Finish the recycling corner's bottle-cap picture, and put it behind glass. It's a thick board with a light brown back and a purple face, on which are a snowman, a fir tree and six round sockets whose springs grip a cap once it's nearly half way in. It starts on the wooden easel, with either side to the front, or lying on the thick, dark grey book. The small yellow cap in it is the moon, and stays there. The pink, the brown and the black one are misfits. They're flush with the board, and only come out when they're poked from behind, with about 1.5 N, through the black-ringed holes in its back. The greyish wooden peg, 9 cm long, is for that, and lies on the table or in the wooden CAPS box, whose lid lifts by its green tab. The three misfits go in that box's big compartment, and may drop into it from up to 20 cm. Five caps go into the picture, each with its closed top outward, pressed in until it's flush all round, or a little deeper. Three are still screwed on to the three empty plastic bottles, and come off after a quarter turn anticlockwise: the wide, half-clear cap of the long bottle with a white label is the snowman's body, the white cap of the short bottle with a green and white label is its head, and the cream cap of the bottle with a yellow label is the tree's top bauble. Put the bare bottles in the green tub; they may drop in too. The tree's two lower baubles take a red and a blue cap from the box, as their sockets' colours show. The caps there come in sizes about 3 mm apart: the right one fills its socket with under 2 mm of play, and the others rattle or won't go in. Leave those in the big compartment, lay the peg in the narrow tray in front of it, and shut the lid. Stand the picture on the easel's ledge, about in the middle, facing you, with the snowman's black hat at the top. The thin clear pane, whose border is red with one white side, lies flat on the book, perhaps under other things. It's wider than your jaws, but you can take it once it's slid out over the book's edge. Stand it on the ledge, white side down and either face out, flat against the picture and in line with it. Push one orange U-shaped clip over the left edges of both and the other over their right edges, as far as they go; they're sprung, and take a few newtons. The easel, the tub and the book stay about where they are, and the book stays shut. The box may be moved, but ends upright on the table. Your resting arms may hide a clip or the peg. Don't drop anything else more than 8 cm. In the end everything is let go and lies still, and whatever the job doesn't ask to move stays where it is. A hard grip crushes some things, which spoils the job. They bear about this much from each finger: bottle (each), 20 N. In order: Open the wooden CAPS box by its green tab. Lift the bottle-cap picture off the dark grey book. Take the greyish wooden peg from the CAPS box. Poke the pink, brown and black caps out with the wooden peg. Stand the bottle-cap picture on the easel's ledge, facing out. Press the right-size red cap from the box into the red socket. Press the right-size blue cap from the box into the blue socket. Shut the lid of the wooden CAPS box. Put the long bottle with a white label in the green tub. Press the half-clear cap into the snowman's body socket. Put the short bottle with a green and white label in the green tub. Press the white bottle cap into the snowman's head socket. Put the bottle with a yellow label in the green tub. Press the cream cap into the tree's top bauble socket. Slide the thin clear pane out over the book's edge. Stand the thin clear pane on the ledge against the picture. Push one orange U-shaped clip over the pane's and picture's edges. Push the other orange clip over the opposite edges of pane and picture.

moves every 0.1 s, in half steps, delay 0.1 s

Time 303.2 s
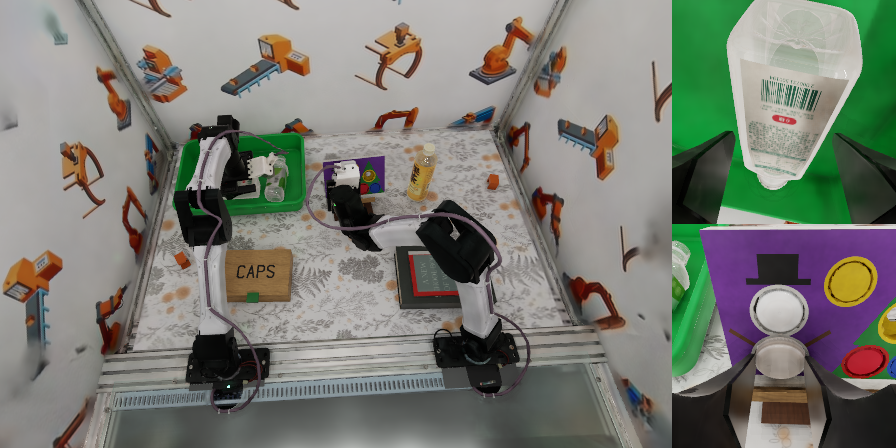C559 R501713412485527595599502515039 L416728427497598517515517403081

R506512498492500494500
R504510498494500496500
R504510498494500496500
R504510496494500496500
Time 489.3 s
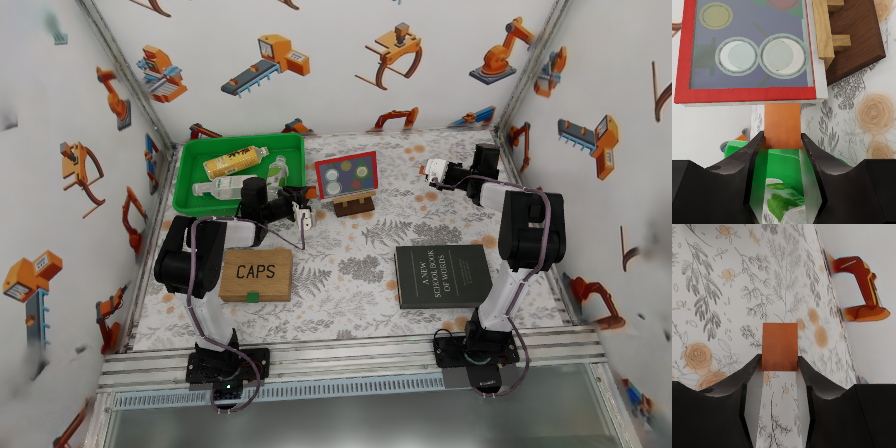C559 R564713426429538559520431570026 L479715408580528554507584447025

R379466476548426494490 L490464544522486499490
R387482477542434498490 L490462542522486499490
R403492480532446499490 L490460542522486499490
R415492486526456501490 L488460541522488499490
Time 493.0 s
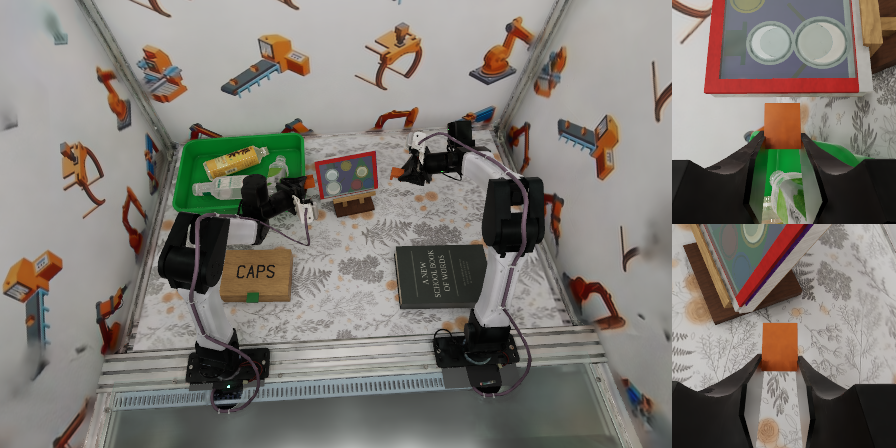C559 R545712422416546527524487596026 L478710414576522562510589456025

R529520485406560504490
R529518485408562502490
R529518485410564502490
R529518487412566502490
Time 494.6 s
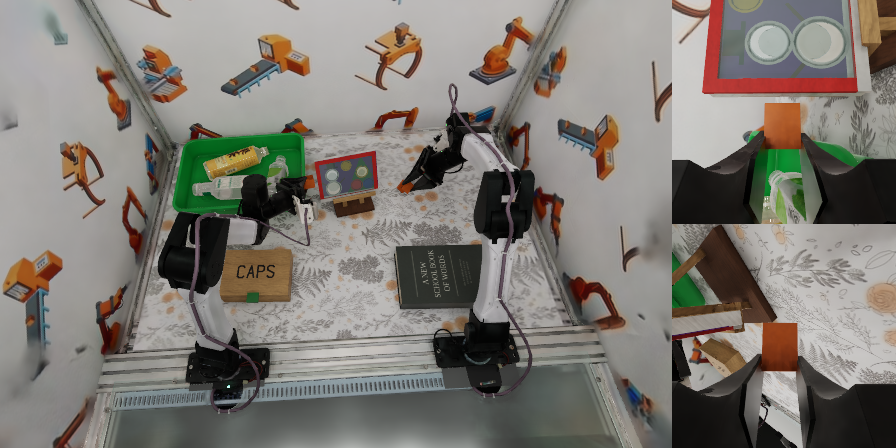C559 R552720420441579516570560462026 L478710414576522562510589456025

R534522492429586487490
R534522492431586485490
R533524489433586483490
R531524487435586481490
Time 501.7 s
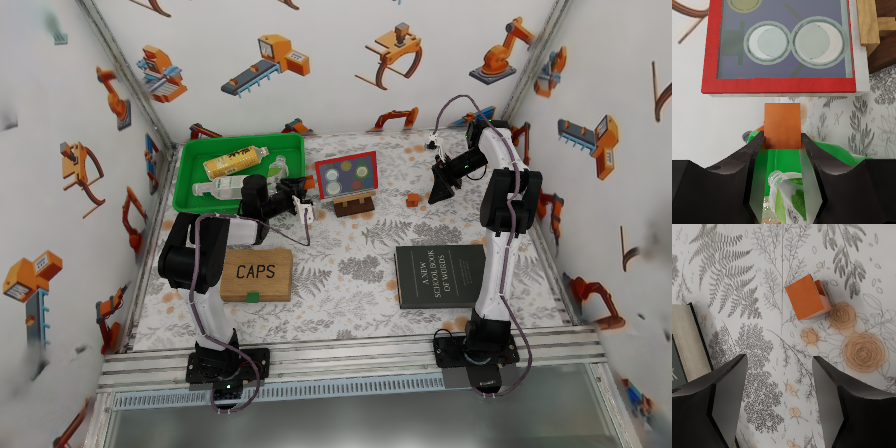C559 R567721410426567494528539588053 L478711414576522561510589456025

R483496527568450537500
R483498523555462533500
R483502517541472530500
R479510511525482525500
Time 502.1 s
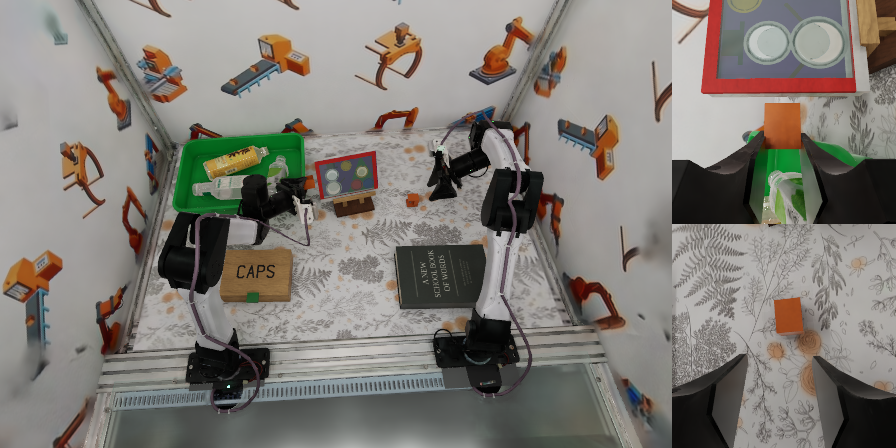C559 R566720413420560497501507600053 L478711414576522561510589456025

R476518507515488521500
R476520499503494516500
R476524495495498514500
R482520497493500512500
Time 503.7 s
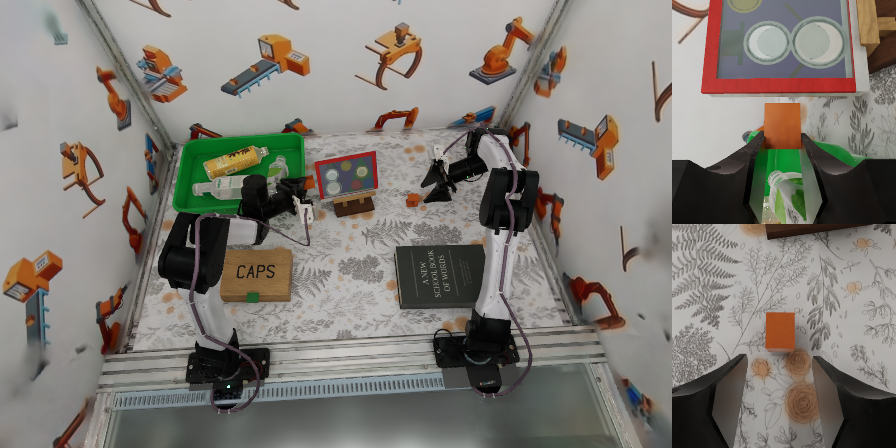C559 R563724414415552496494499600053 L478711414576522561510589456025

R502496498
hold
hold
hold
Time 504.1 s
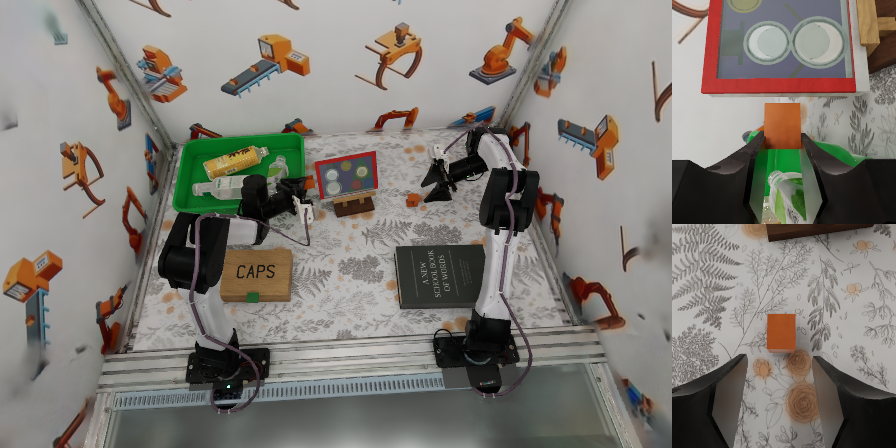C559 R563723414415552496494499600053 L478711414576522561510589456025

hold
R498504502502500500500
R496510504
R494514504
R492520504
R490524504
R490528502
R490526504
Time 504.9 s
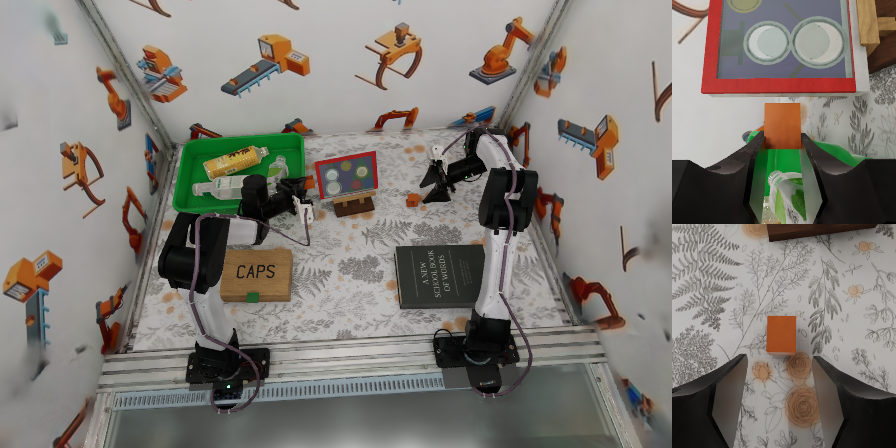C559 R562725414415552495493499600053 L478711414576522561510589456025

R490526506502504500500
R488526505
R488524505
R490514508
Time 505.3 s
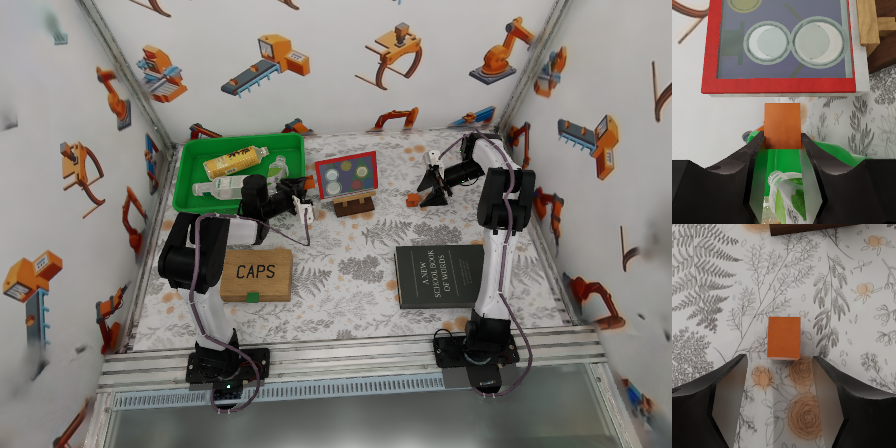C559 R561729413415552494493499600053 L478711414576522561510589456025

R492508510
R492508508
R490508506
R488510501
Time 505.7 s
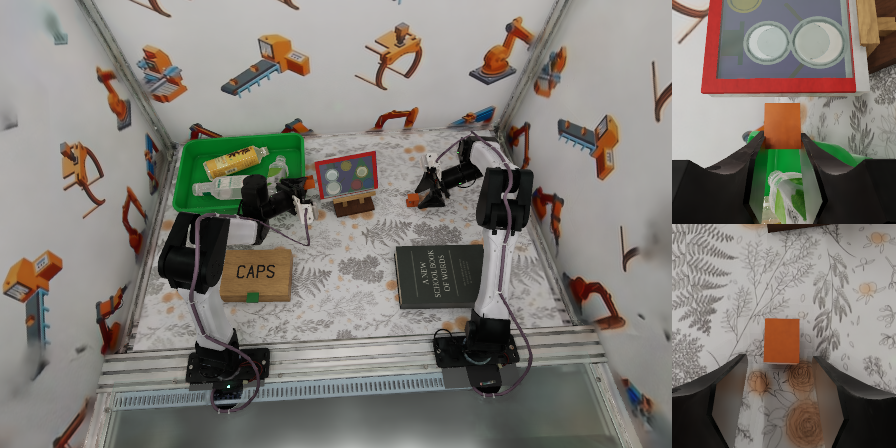C559 R560731414415553495493499600053 L478711414576522561510589456025

R490504502
R494496506
R498490508
R498490508
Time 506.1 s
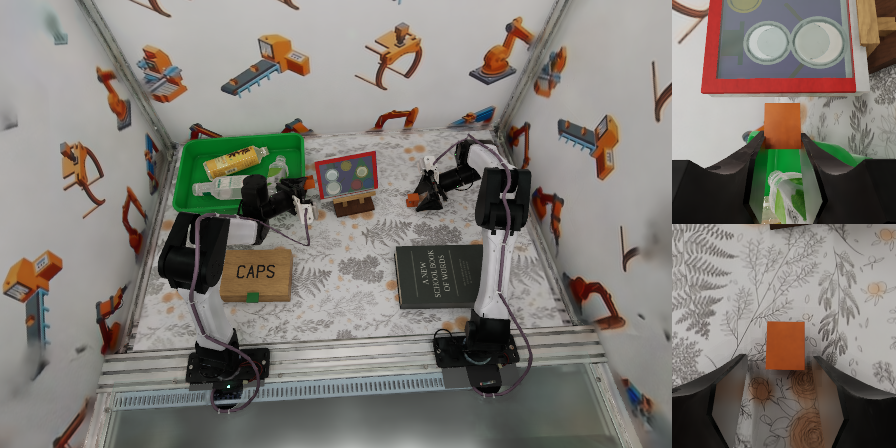C559 R559734413415553494493500600053 L478711414576522561510589456025

R498488506
R498488506
R498488506
R500484508
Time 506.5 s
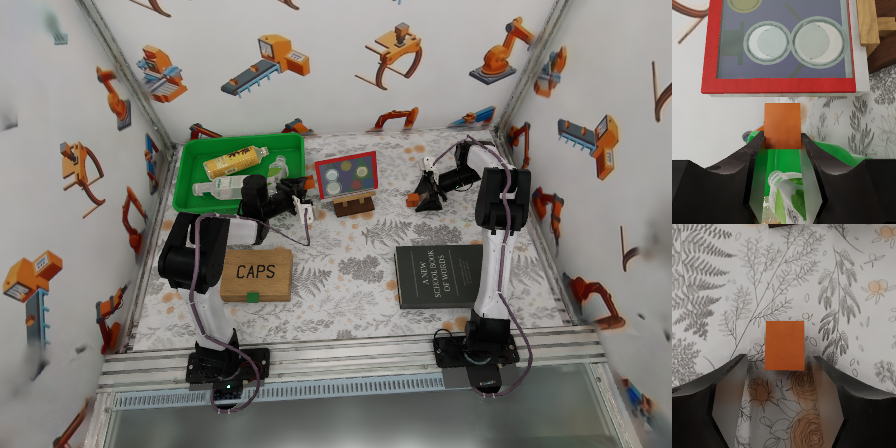C559 R558734413415552495494500600053 L478711414576522561510589456025

R500482506
R500484504
R500492502
hold
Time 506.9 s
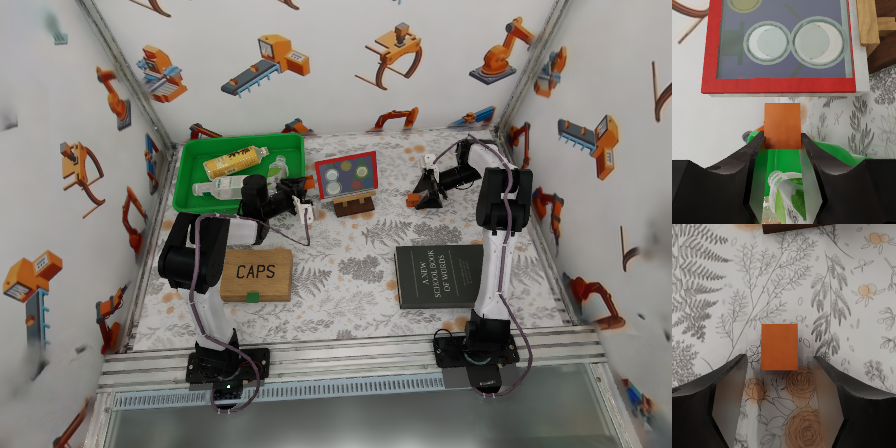C559 R558732414415552497495498600053 L478711414576522561510589456025

R500504498
R500504498
R500504498
R500504498
R500504498
R500504498
R500504498
R500504498
R500504498
R500504498498498500460
R500504498498498500460
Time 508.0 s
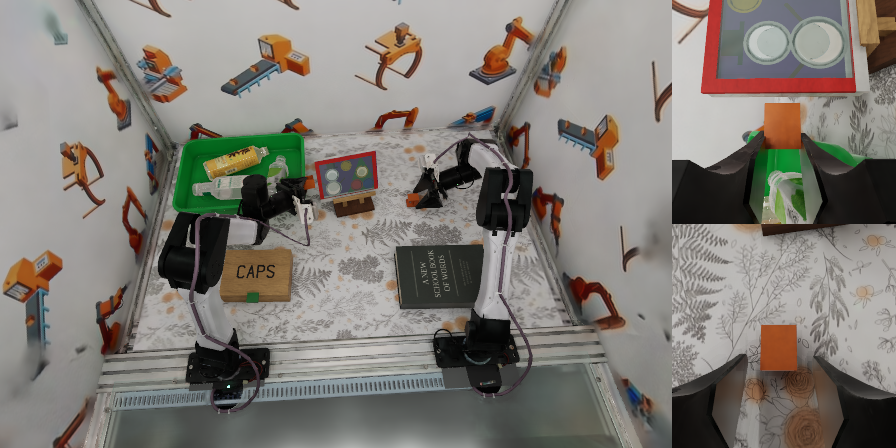C559 R558732414415552497495497600044 L478711414576522561510589456025

R500504498498498500466
R500504498498500500475
R500504500498500500475
R500504500498500500475
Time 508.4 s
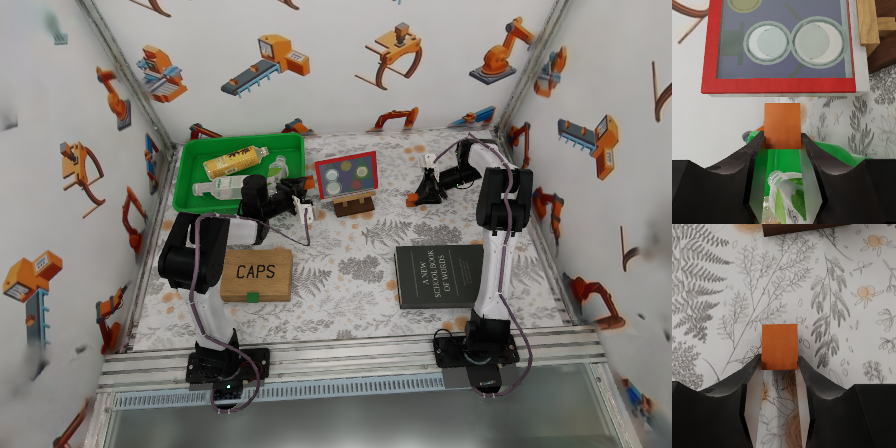C559 R558732414415552497495498600026 L478711414576522561510589456025

hold
R500504500
R500506500
R500506500
R500508500
R500506500
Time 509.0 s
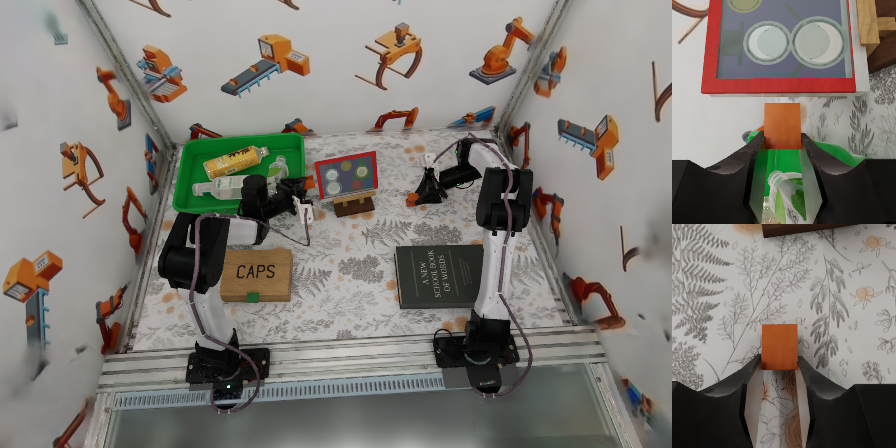C559 R558731414415552497495498600026 L478711414576522561510589456025

R500506498
hold
hold
R502482498
R500460498
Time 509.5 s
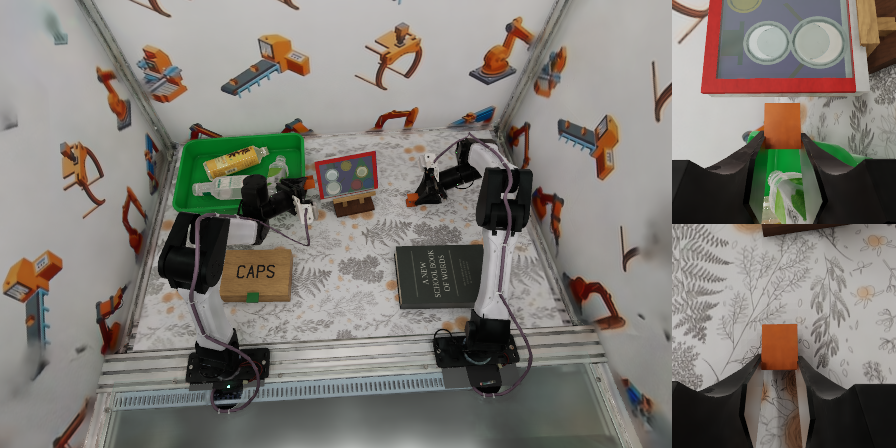C559 R558732414415552497495498600026 L478711414576522561510589456025

R495442514520498499490
R489432530538498500490
R478416553572494501490
R470394579602494503490
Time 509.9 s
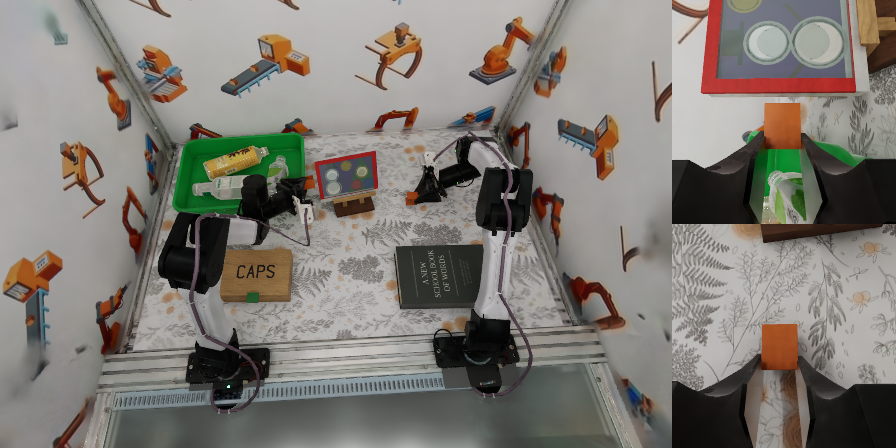C559 R557730414415552498494495600026 L478711414576522561510589456025

R460376584622490508490
R454368584630488510490
R451372570626486512490
R449374560623484514490
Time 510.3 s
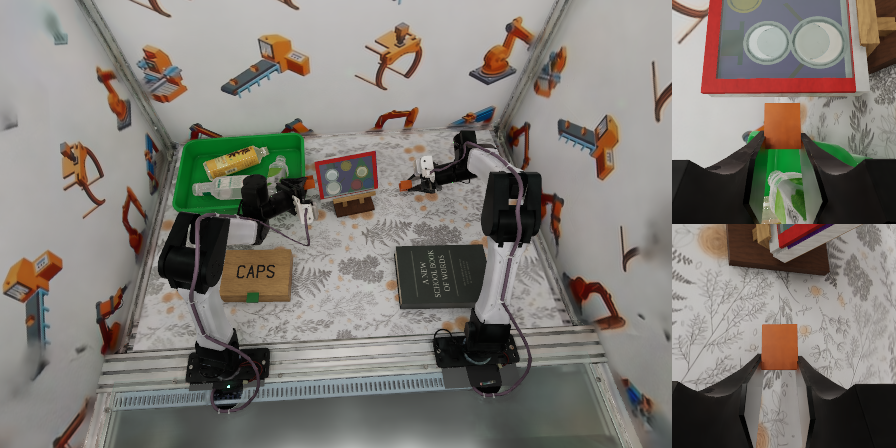C559 R551721419414548516490453588026 L478711414576522561510589456025

R452382548614484513490
R454386540606486513490
R457408526582488512490
R459426512560488511490
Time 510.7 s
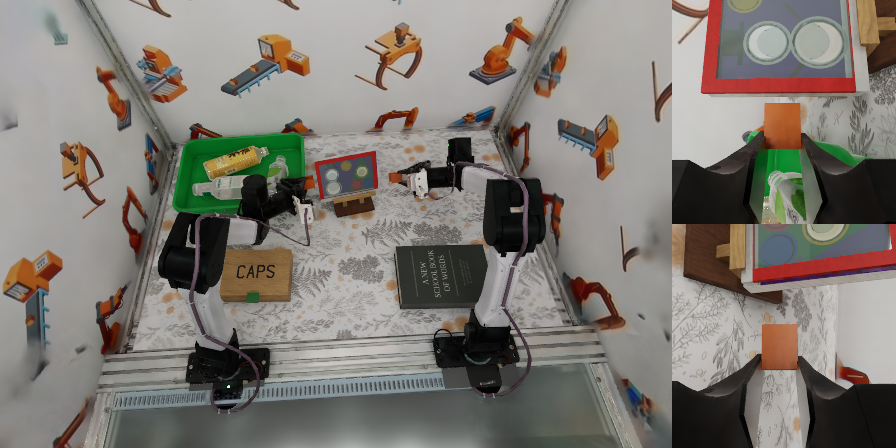C559 R544717422410536526487422562026 L478711414576522561510589456025

R465436514542492510490
R471442517532496507490
R481450517524500505490
R485460515518500505490
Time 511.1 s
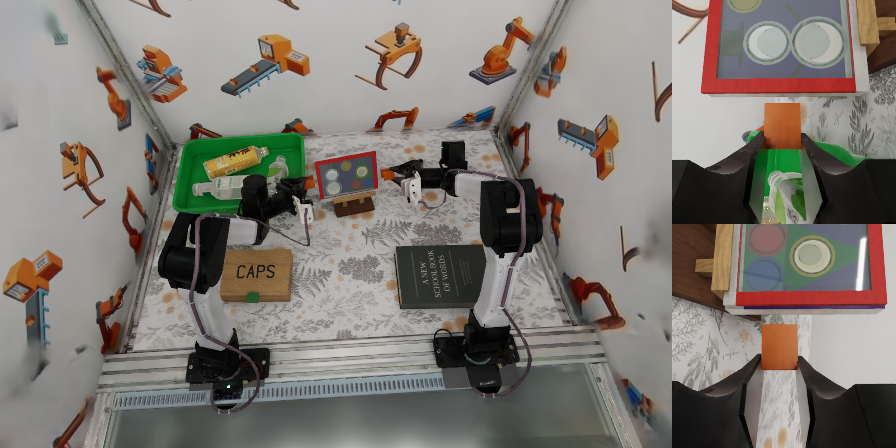C559 R538714423408530526487415550026 L478711414576522561510589456025

R493466514516502505490
R499468514516502503490
R501468512516502503490
R502470510514502503490
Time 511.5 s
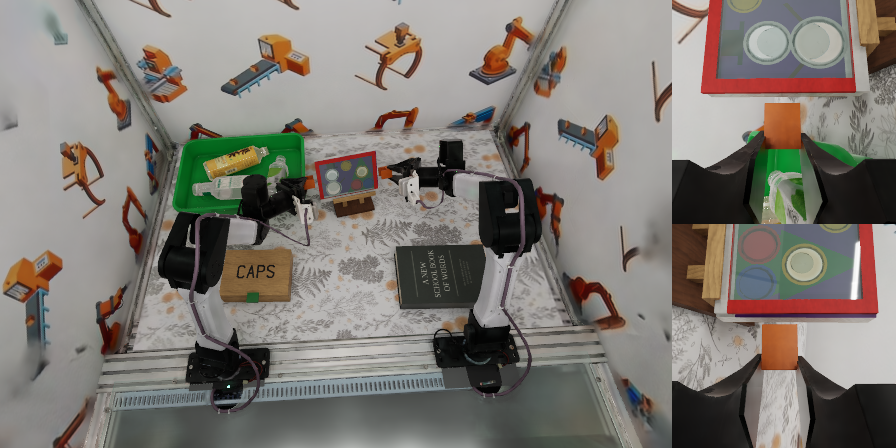C559 R537713423408528526487414549026 L478711414576522561510589456025

R502470510514502503490
R502470510514502503490
R502472510514502503490
R502476508512502501490
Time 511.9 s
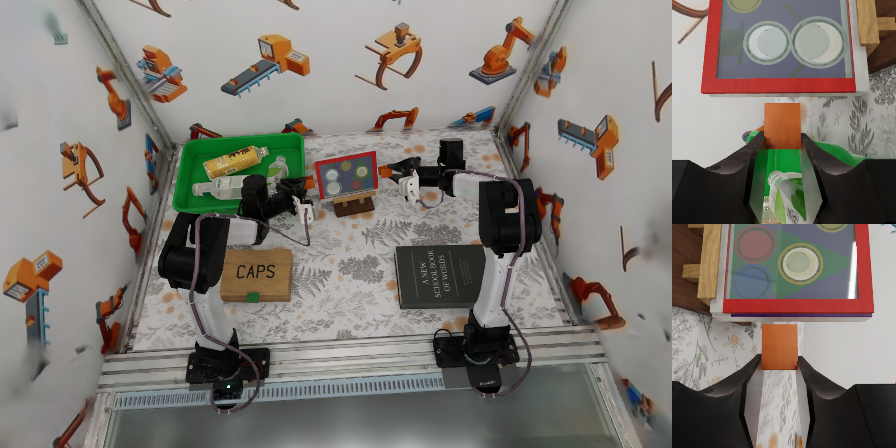C559 R537713424408528526488413548026 L478711414576522561510589456025

R502480504510502500490
R502482504508502500490
R502484502
R502482502
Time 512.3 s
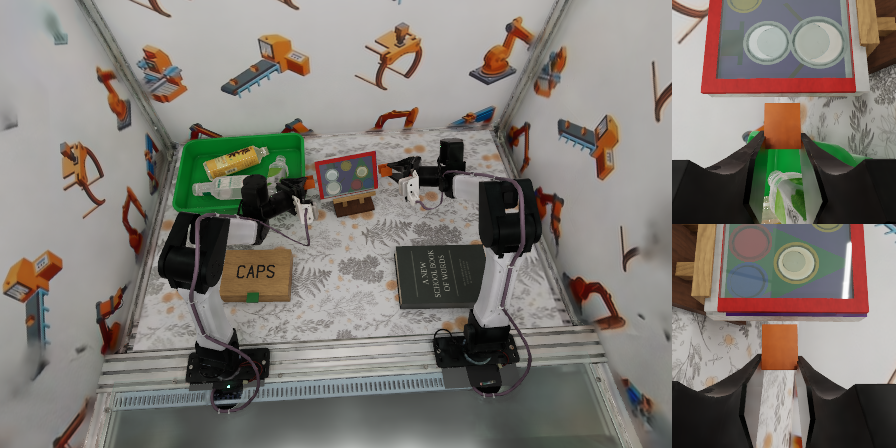C559 R537712424408526528488412545026 L478711414576522561510589456025

R502486502
R502492500
hold
R502506500
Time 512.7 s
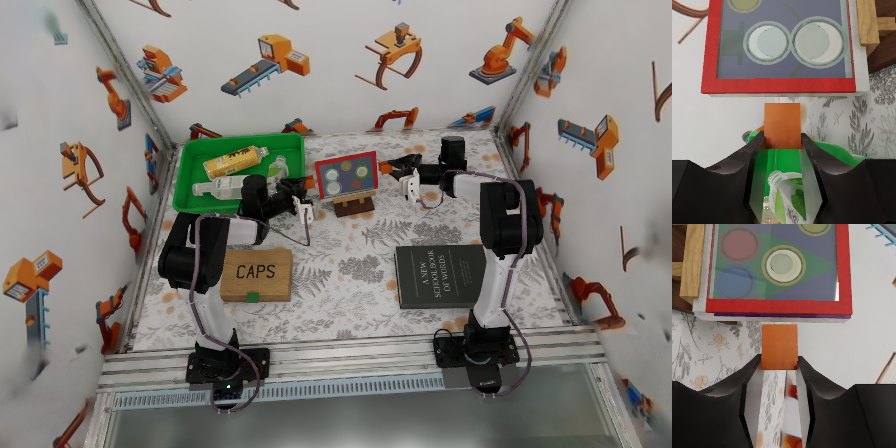C559 R537709425407525528489410543026 L478711414576522561510589456025

R502504502
R500504502
hold
hold
L504496498
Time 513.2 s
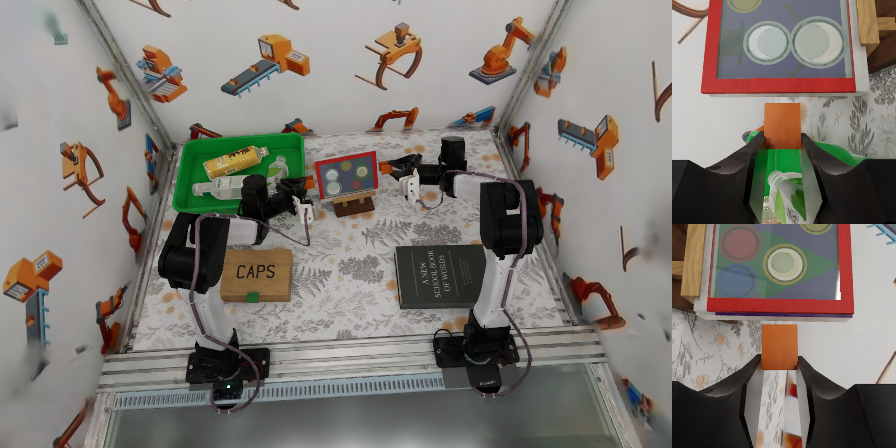C559 R537710425408526529489410543026 L478711414576522561510589456025

R498502502 L506496496498500500490
R496504502496502500490 L510492494
R494504502 L512490493
R492504502 L512490493
R492504500496500502490 L506490494
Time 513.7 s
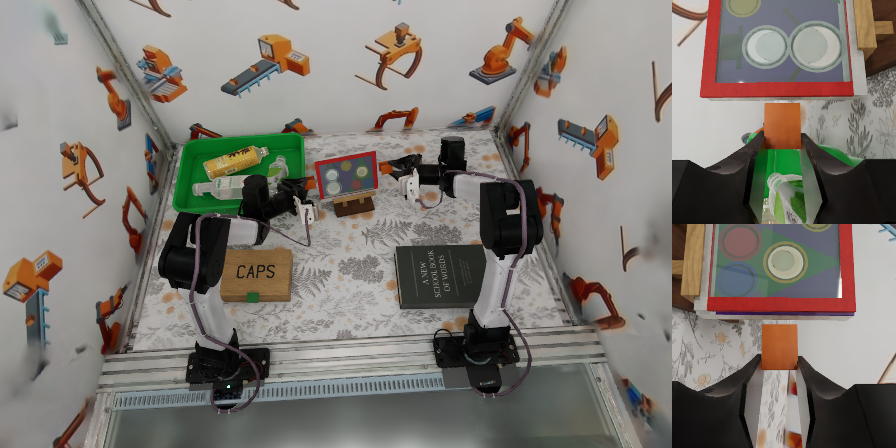C559 R537710425408526529489411545026 L479711414576522561510589455025

R494502500 L502488498
R496502502 L500488498
R496502502 L500488498
R496502502 L500488498
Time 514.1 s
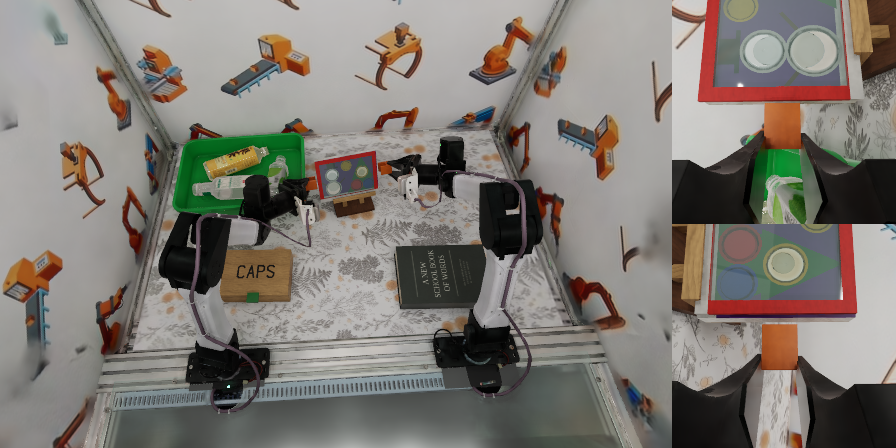C559 R536710425408526529490412546026 L479711413577523560509589455025

R496502502 L500486498
R496504502 L500484500
R498504500 L500486500
R498504500 L500492500
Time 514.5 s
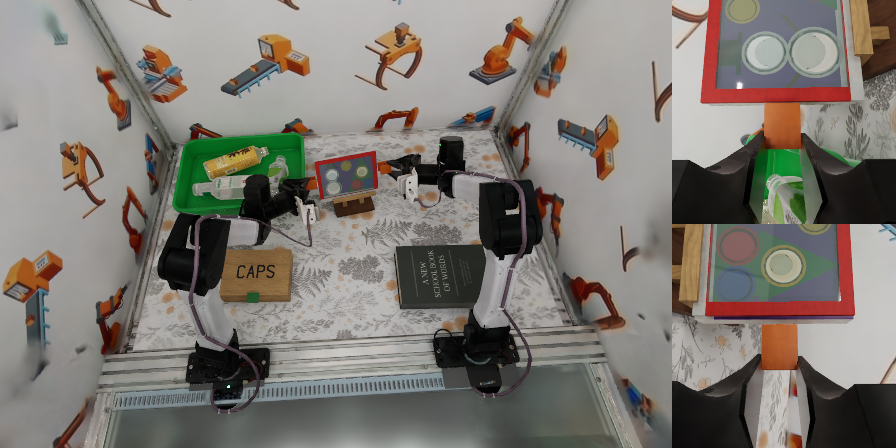C559 R536710425408526529490412546026 L479710413576523561509589455025

R500504500
R500506500
R500506500
R500504500
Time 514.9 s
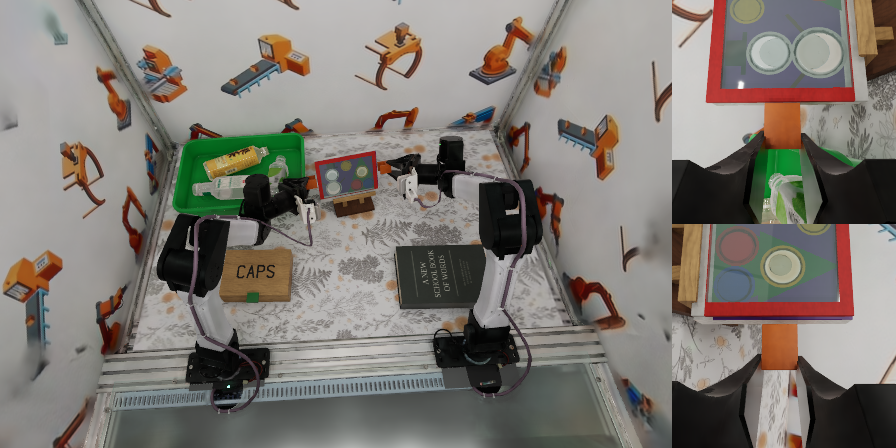C559 R536710425408526529490411545026 L479710413576523561510589455025

R500506500
R496506500 L502498500
R494506500 L506498500
R492506500 L508498500
R494506500 L508498502
R494508500 L506498504
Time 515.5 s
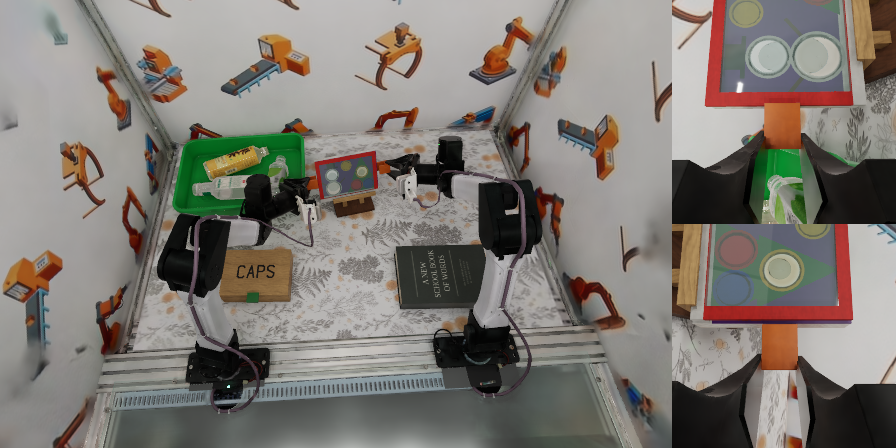C559 R535709425408525529490411545026 L480710413576523561510588454025

R494508500 L504498506
R494508500 L506496506
R494510500 L508496506
R492510498 L512496507
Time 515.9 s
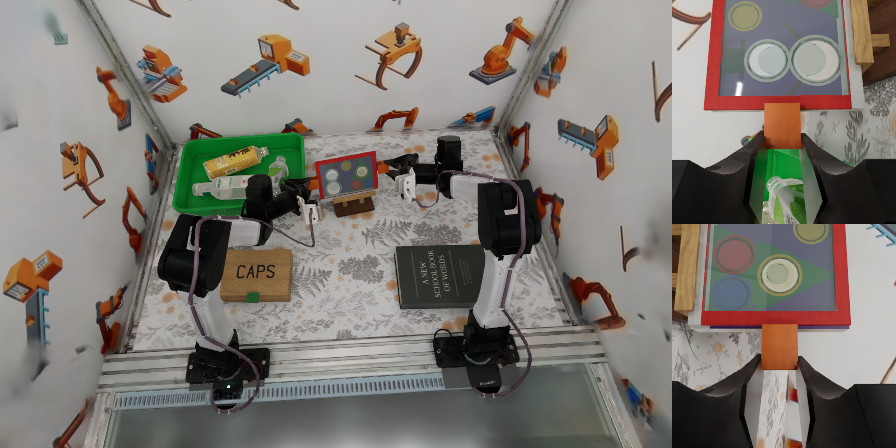C559 R534709425408525529490411545026 L481710413576523561510588454025

R488510495 L514494507500502498490
R484510493498498500490 L520492507
R482510489 L524492505502506498490
R481510485498496502490 L528490505502508498490
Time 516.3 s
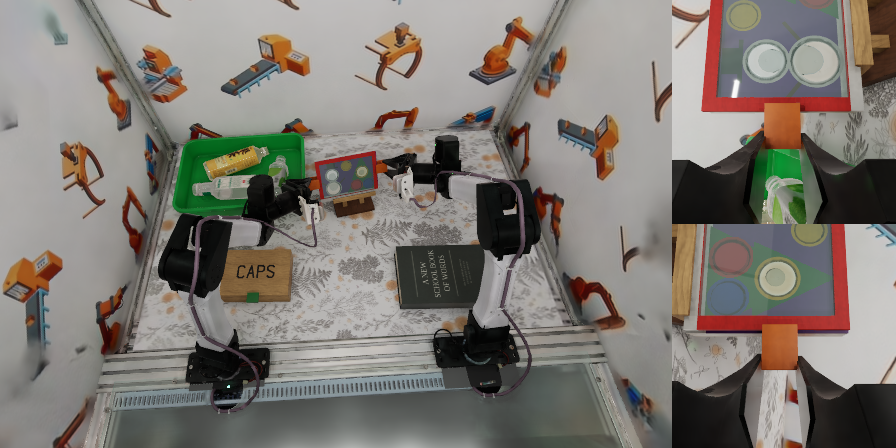C559 R533709425408525529490411544026 L481710413575524562510588454025

R479512483496496502490 L530488503504510496490
R477510481496494502490 L532488505504510496490
R473510481496494502490 L534488504504510496490
R471510479496492502490 L538488504504512496490
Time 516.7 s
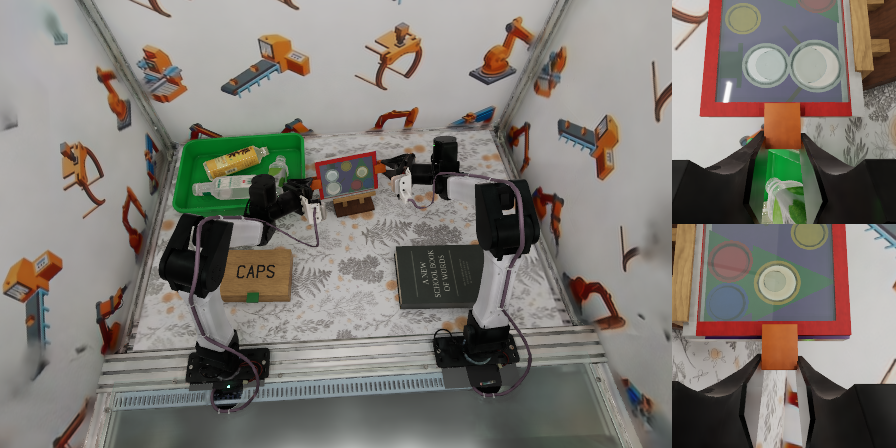C559 R532709425408525530490411544026 L482710413575524562510588454025

R467510476496492502490 L542486504504512496490
R457508468494486504490 L552482498506518494490
R450506460494482506490 L560478493508522492490
R452506460494480506490 L558478491508524492490
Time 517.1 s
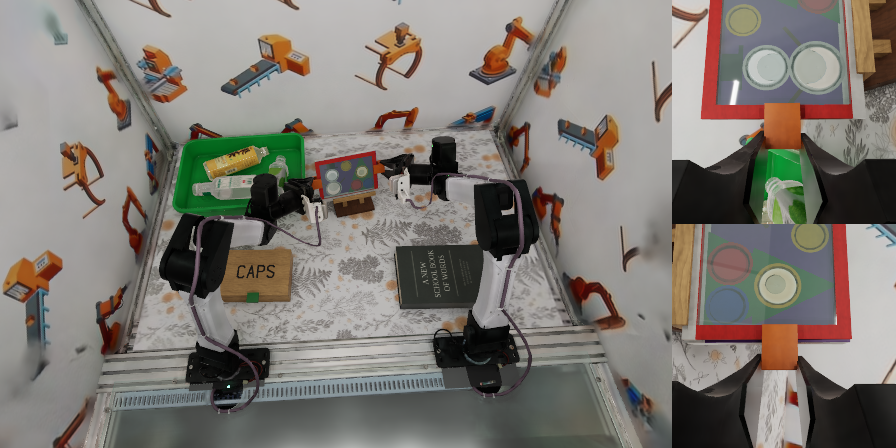C559 R530709425408525530490411544026 L483710413574525563510588453025

R466506466494484506490 L554480492508522492490
R470508467494484506490 L552482492506522492490
R477508473494488504490 L546484496506520492490
R483510477494490504490 L538486500506518494490
R487510481494492502490 L534488502506516494490
R491510484494494502490 L530490503504514494490
R495512488496496500490 L526490505504512496490
R495512488496496500490 L526490505504512496490
R500512490496498500490 L522492507504510496490
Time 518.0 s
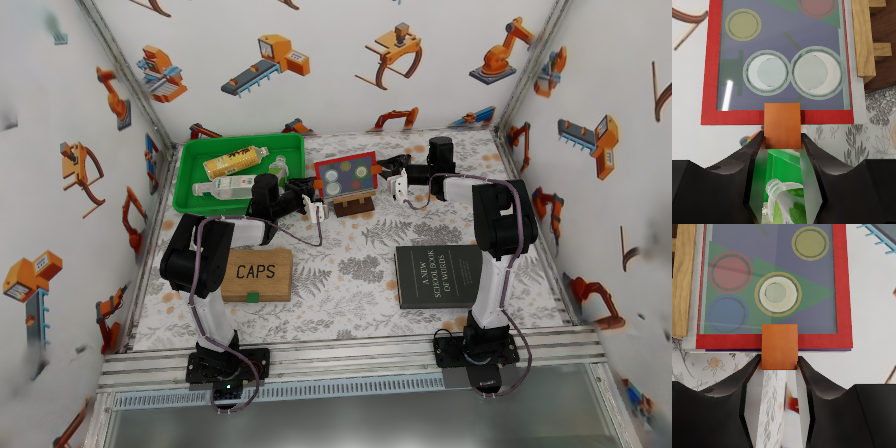C559 R529709424408525529490411544026 L483710413574525563510588453025

R504512494 L518494509504508496490
R504512494 L518494509504508496490
R504512494 L518494509504508496490
R502512494 L518494509504508496490
R502512492 L518494509504508496490
R502510492 L516494507504508496490
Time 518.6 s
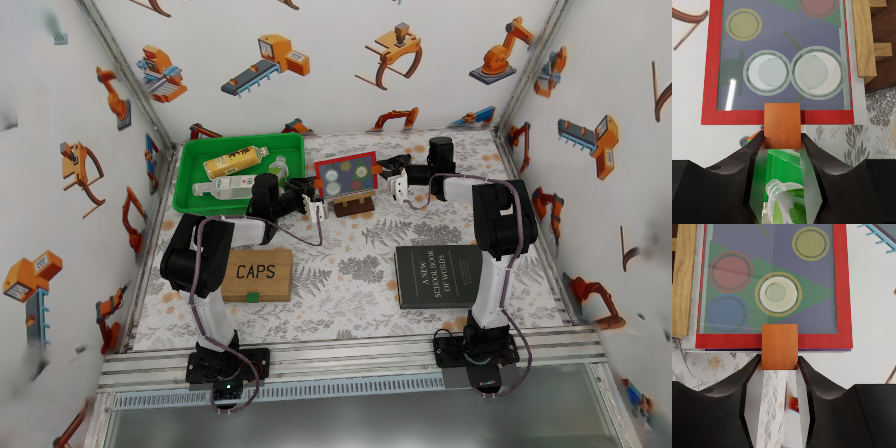C559 R529709424408525529490411544026 L484710414574525563510588453025

R500510492 L514492505504508496490
R500510492 L510494502504506498490
R498510492 L508494500
R498508492 L506494500
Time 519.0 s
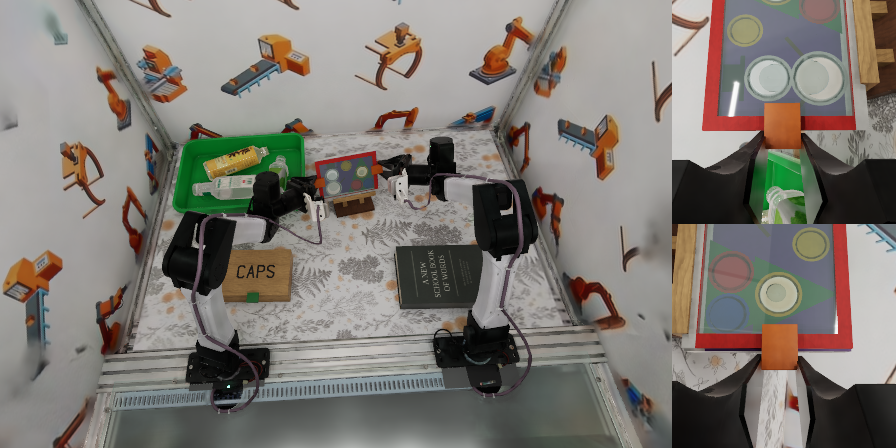C559 R530709424408525529490411544026 L485710414576524561510588453025

R498508492 L504494500
R498508492 L504494500
R498508492 L504494500
R498508492 L502496500
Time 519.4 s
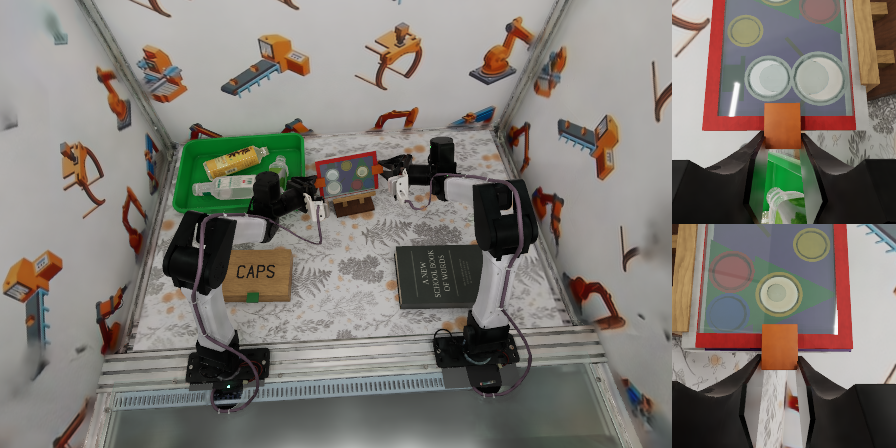C559 R530709424408525529490411544026 L485709414576524561510588453025

R498508494 L502496500
R496506494 L502496500
R496504496 L502496500
R496504496 L502496500
R496502496 L502496500
R496502496 L502496500
R496502496 L502496500
R496502498 L502496500
R496502498 L502496500
R496502498 L502496500
L502496500
hold
L502496500
hold
L502496500
hold
R487498487498494502490 L514494493502506498490
R475496479498488504490 L529490485502512496490
R463496470498482506490 L539484482504518496490
R452494462498478508490 L551480476506522494490
R456494464498480508490 L549480476504520494490
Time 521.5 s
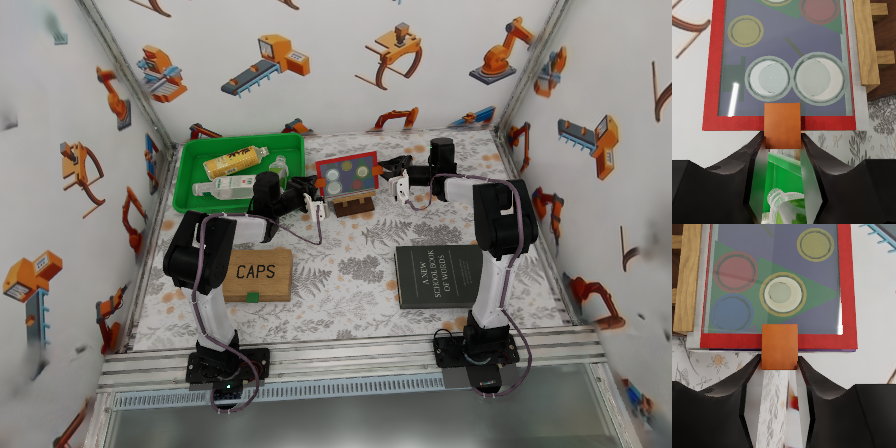C559 R530710424407525529490411544026 L485709414576523560509588454025

R460494466498480506490 L547480478504518494490
R471496475498486504490 L535486484502514496490
R481498483498490504490 L527490489502510496490
R488498489500494502490 L518492493502506498490
R489498487500494502490 L518492493500506498490
R494498492 L518494495
R498500494500496502490 L516496497500504498490
R498498494 L516496497
R500498494 L520498495
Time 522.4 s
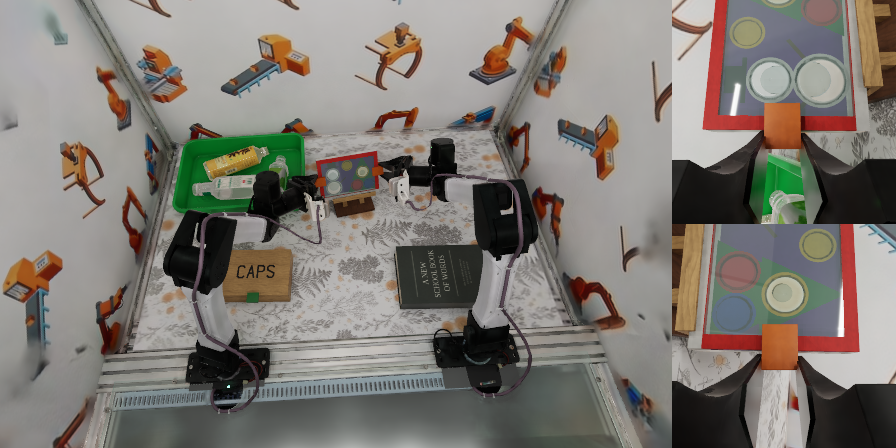C559 R530710424407525528490411544026 L486709415577523560509588454025

R502496494 L522498493
R502496494 L524498493
R504494496 L526500493
R502494496 L526502491
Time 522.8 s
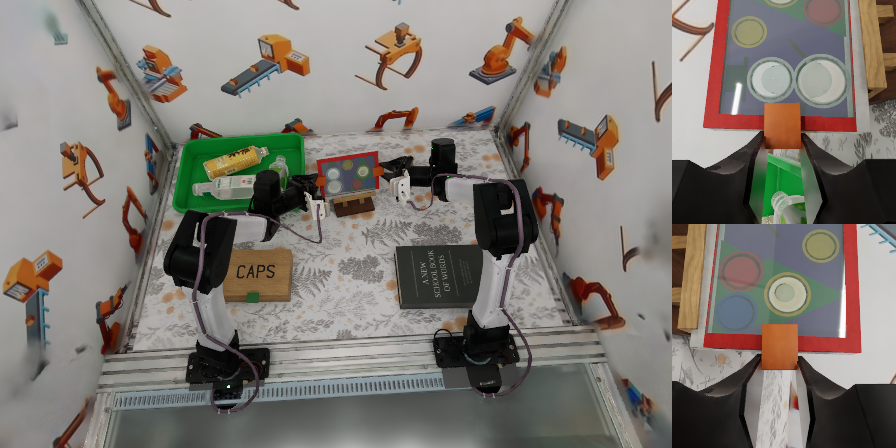C559 R531710424407525528490411545026 L486708415577522560510589455025

R502492498 L524504491
R502492500 L518506493
R504494504502500500490 L514506495496500500490
R504492504 L514506495
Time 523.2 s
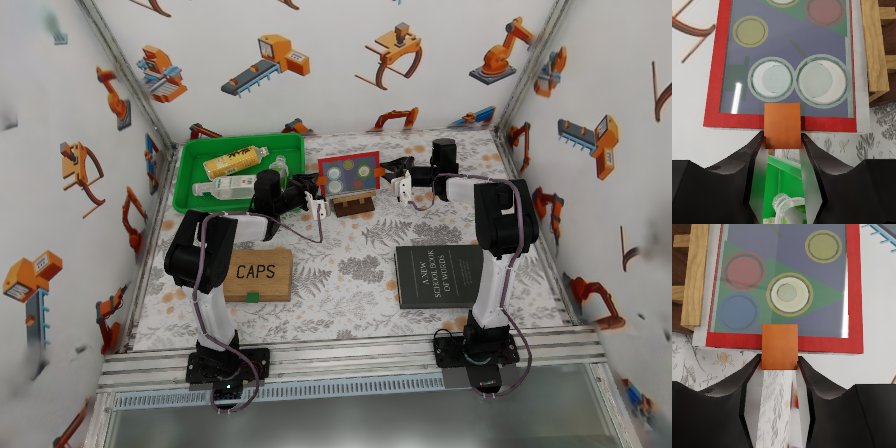C559 R531711423407525527490412545026 L486708416577522560510589455025

R504492504 L514508495
R504492504 L514508495
R504492504 L514508495
R504492504 L514508493
R504492504 L514508493
R502492504 L512508495
R498490504 L508508494
R496490504 L506506494
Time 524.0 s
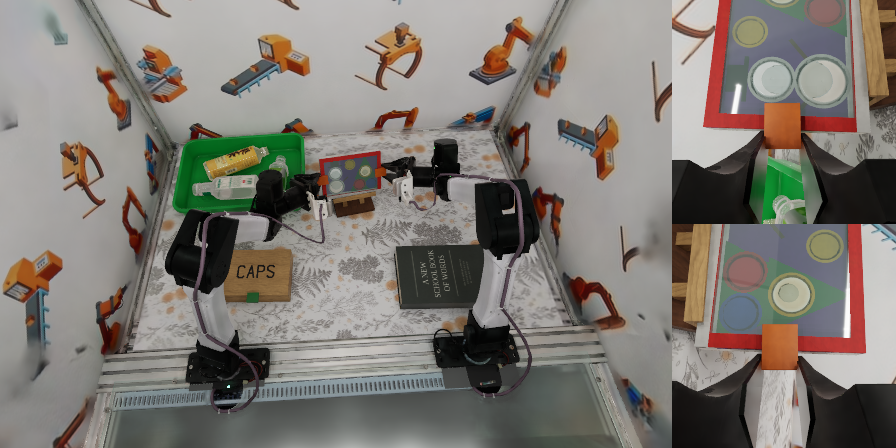C559 R532711423407525527490412546026 L487708416577522560509589455025

R496490504 L504506494
R496490504 L504506494
R496490504 L504506494
R496490504 L504506494
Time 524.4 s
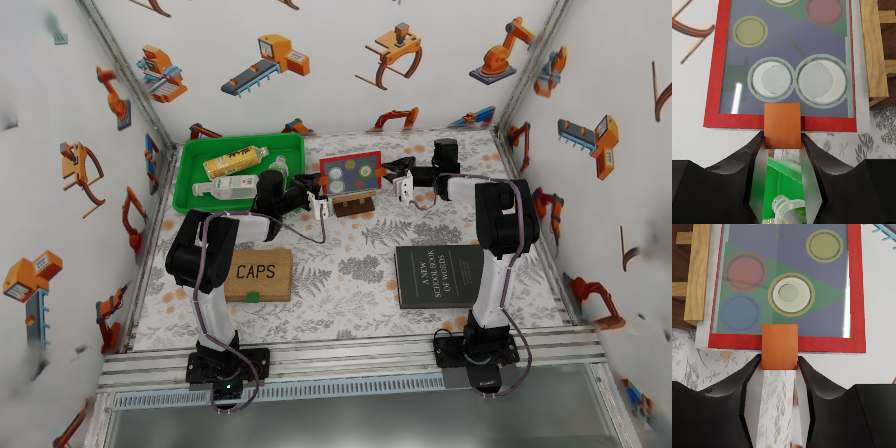C559 R532711423407525527490412547026 L488708416576522561510589455025

R496490504 L502506494
R496492504 L502506494
R496492502 L502504494
R496492502 L502504494
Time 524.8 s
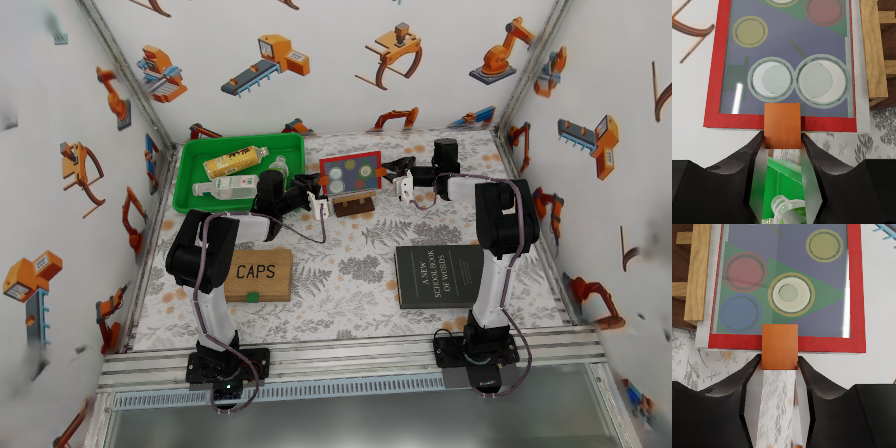C559 R532711424407526527490412547026 L488708415576522561510589455025

R496492502 L502504494
R496492502 L502504494
R496492502 L502504496
R496494502 L502504496
R496492502 L502504496
R498494502 L502504496
R498494502 L502504496
R498494502 L502502496
R498494502 L502502496
R498494502 L502502496
R498494502
R498494500
R502498502 L500504498
R504504504500502500490 L498508500500500500490
R504504504 L496508500
R504504504 L496508500
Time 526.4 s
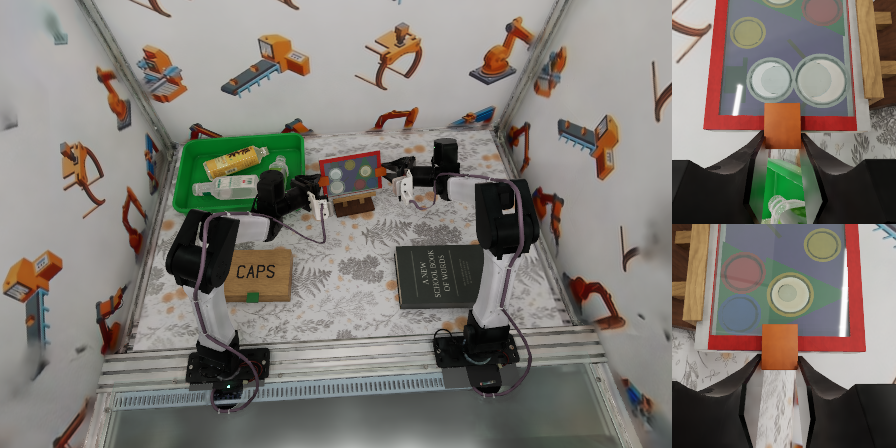C559 R532711424407526528490412547026 L488709415576523560510588454025

R504506502 L496504500
R504504502500500500527 L496504500500498500527
R504506502500500500527 L496504500500498500527
R504506502500502500523 L494506502500498500523
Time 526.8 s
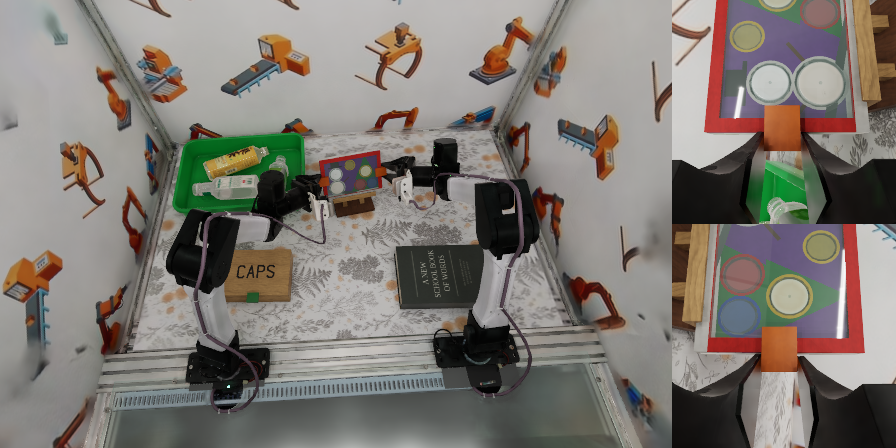C559 R532711424407526528490412547040 L489709415577523559510588453039

R506504502 L488504507
R506504502 L488504507502494502500
R504504500 L488504507502494502500
R504504500 L488504507502494502500
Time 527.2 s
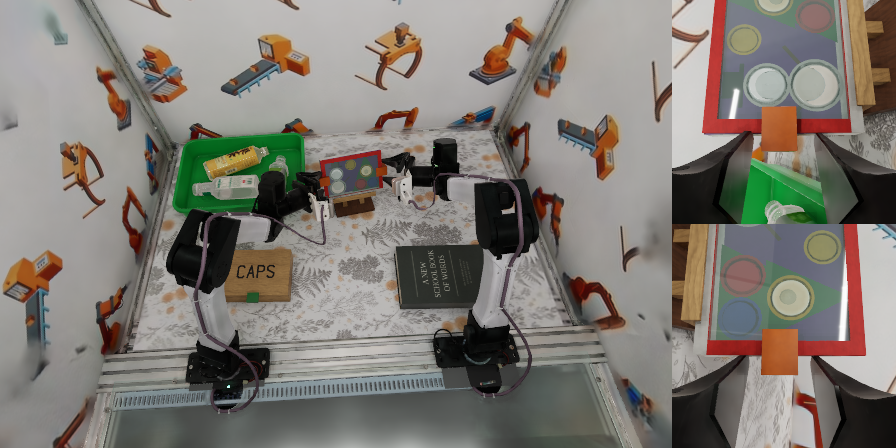C559 R532711424407526528490412546051 L489709414578523558510588453051

R504504500 L488504507
R504504500 L488504507
R504504498 L488502507
R504504498 L488502507
